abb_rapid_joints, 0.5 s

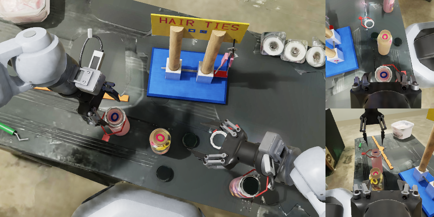R joints -51 34 -21 101 25 -9 -39, 321 -65 213, 14 78 -61, 97 -22 -6, 69. L joints 31 -34 31 -104 2 28 58, 331 147 194, -6 -36 -93, -99 11 2, 63. Camera 165 -23 1134, 21 6 -98, 26 -97 0
T_ROB_R: MoveAbsJ [-50.5,34.2,-20.9,100.9,25.1,-8.7,-39.2], vmax, fine, tool0;
T_ROB_R: g_MoveTo 69.0;
T_ROB_L: MoveAbsJ [31.2,-34.1,30.9,-103.6,2.0,27.7,57.5], vmax, fine, tool0;
T_ROB_L: g_MoveTo 62.8;

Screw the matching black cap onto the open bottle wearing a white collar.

T_ROB_R: MoveAbsJ [-48.2,40.6,-25.3,98.3,18.0,-23.0,-33.5], vmax, fine, tool0;
T_ROB_R: g_MoveTo 67.9;
T_ROB_L: MoveAbsJ [31.2,-34.1,30.9,-103.6,1.9,27.7,57.5], vmax, fine, tool0;
T_ROB_L: g_MoveTo 63.5;
